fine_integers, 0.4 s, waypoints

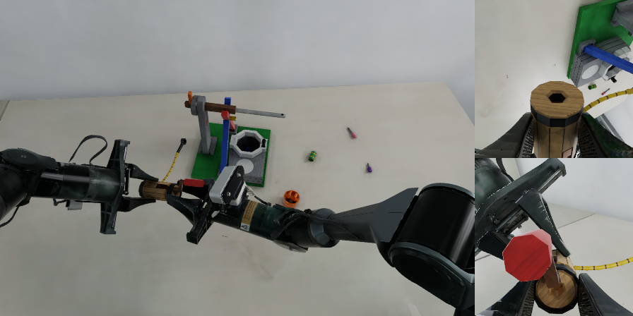R 286 123 182, 40 91 -5, 88 -40 -25, 35. L 300 183 175, 26 -64 -72, 87 -16 46, 35. Camera -2 27 714, 56 -3 -83, -5 -100 0
28617,12280,18240,-16141,-7838,-13051,3528,30006,18306,17543,19496,13801,-2186,3545

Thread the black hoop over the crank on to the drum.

28653,12690,18128,-16207,-7956,-12980,2434,29866,18099,17567,19557,13710,-2211,2376
